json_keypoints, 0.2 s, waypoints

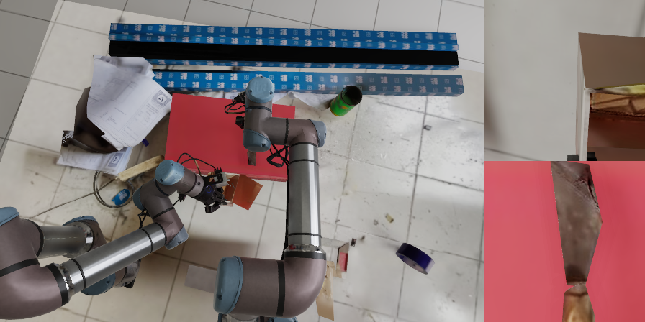R 637 -62 197, -6 0 -100, -18 98 1, 24. L 353 -21 133, -11 -55 -82, 98 7 -18, 5. Camera 325 -96 1211, 18 4 -98, 26 -97 0
{"right": {"points": [643.9, -62.1, 317.0, 640.7, -83.8, 196.9, 632.7, -40.1, 197.5]}, "left": {"points": [366.7, 45.3, 231.6, 365.6, -20.4, 130.4, 340.9, -22.1, 134.9]}}

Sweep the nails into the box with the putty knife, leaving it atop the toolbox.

{"right": {"points": [649.3, -70.6, 313.9, 641.9, -80.1, 194.1, 638.7, -60.4, 194.4]}, "left": {"points": [368.3, 46.4, 232.1, 365.9, -19.3, 131.2, 346.3, -21.0, 134.7]}}
